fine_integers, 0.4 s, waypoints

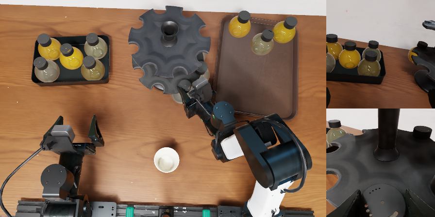R 392 -46 111, 81 56 -16, 57 -82 0, 41. L 243 252 193, 100 1 -8, 2 -99 16, 93. Camera 37 26 905, 33 0 -94, 3 -100 2
39184,-4612,11117,-20425,-6383,-17351,4145,24277,25227,19257,22271,1896,20564,9277

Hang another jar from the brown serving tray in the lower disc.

39458,-4921,11032,-20123,-6810,-17181,5968,24276,25231,19276,22269,1890,20574,9277
